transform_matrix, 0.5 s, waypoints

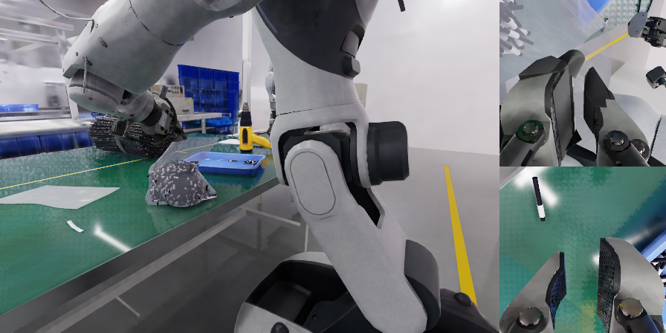R 156 -175 86, -3 2 -100, 59 81 0, 18. L 222 258 182, 24 -83 -50, 13 -49 86, 0. Camera -302 691 273, 55 -79 -26, -82 -57 0
right matrix: -0.807 0.590 -0.029 0.156 0.590 0.807 0.017 -0.175 0.034 -0.003 -0.999 0.086; gripper: 0.018
left matrix: 0.961 0.133 0.242 0.222 0.276 -0.485 -0.830 0.258 0.007 0.864 -0.503 0.182; gripper: 0.000

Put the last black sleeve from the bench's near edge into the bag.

right matrix: -0.862 0.507 0.000 0.135 0.507 0.862 0.004 -0.206 0.002 0.004 -1.000 0.034; gripper: 0.019
left matrix: 0.961 0.133 0.241 0.222 0.276 -0.485 -0.830 0.258 0.007 0.864 -0.503 0.182
